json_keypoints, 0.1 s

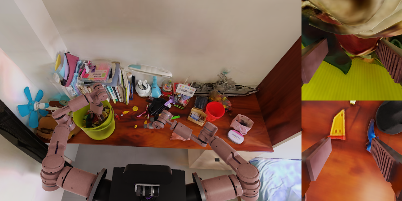R 455 16 47, 39 19 -90, 26 -96 -9, 54. L 428 408 163, -20 25 -95, -47 -87 -13, 64. Camera -101 -16 1301, 53 3 -85, 5 -100 0
{"right": {"points": [408.5, -6.8, 155.1, 445.1, 51.8, 50.2, 464.3, -19.5, 43.3]}, "left": {"points": [452.4, 377.5, 276.2, 408.3, 371.4, 157.1, 447.9, 444.5, 168.2]}}

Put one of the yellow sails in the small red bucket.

{"right": {"points": [401.0, 21.0, 155.6, 447.3, 79.1, 54.2, 468.8, 7.1, 50.6]}, "left": {"points": [452.4, 377.5, 276.2, 408.1, 371.0, 157.0, 448.1, 445.0, 168.3]}}
